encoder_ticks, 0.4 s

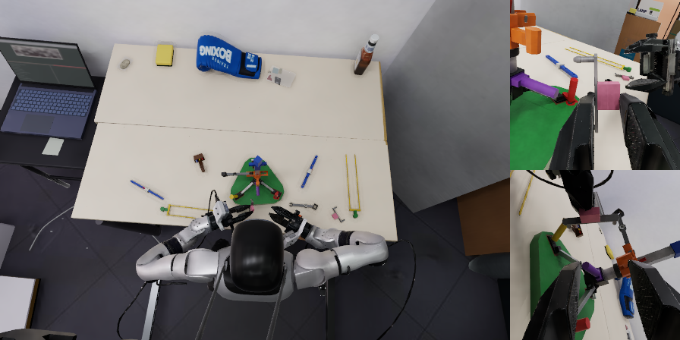R joints -60 -84 113 -33 -24 -11 -49, 183 -50 116, 44 90 -2, 38 -16 91, 35. L joints 2 63 -40 -29 -52 -19 -24, 186 33 112, 40 -92 0, -89 -39 25, 18. Camera -13 14 1079, 33 1 -94, 6 -100 1
1363,1088,3329,1671,1773,1919,1487,35,2070,2763,1590,1717,1462,1837,1776,18

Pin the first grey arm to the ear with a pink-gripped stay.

1384,1109,3335,1665,1744,1955,1473,36,2027,2718,1559,1699,1480,1898,1819,0
